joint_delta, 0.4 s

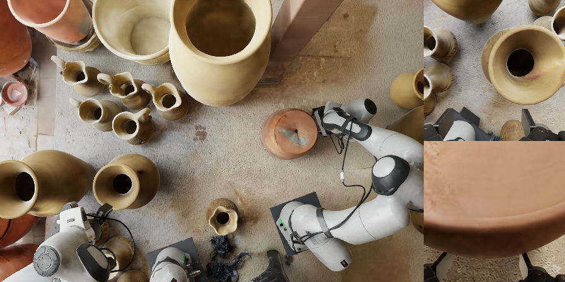R joints -71 46 24 -125 -7 151 -136, 369 -576 78, 1 38 -93, 100 2 2, 89. L joints 31 -45 -12 -143 -10 100 -15, 321 382 558, 4 -3 -100, 63 -78 5, 89. Camera 410 -59 1612, 4 0 -100, -35 -94 -1

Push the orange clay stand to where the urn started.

R507492521451509517519501 L500500500500500500500501
